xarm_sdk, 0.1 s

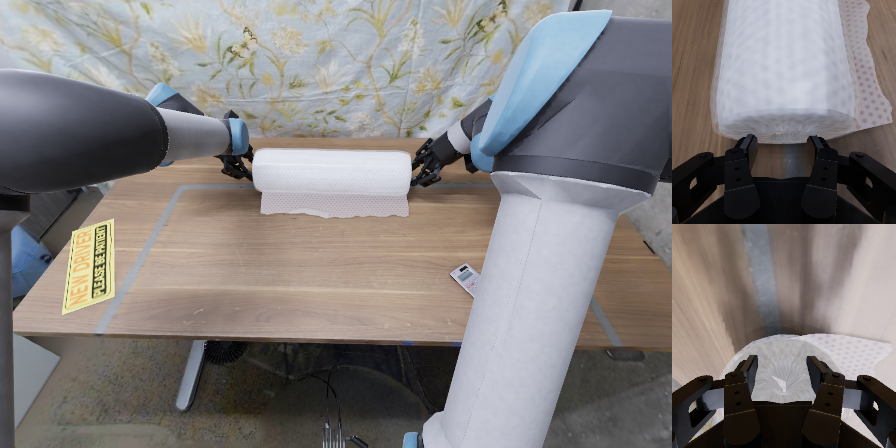R 745 -188 63, 20 55 -81, -98 6 -20, 45. L 770 264 64, 13 -57 -81, -98 6 -19, 45. Camera 44 6 627, 67 2 -74, 2 -100 -2
right.set_servo_cartesian([745.4, -188.4, 63.3, -166.4, 33.4, -86.2])
right.set_gripper_position(450)
left.set_servo_cartesian([770.5, 263.8, 64.0, -166.5, -33.5, -101.0])
left.set_gripper_position(451)

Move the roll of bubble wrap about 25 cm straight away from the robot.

right.set_servo_cartesian([748.6, -182.5, 59.2, -166.4, 33.8, -85.6])
left.set_servo_cartesian([773.6, 260.0, 61.5, -166.3, -33.5, -101.1])
left.set_gripper_position(450)
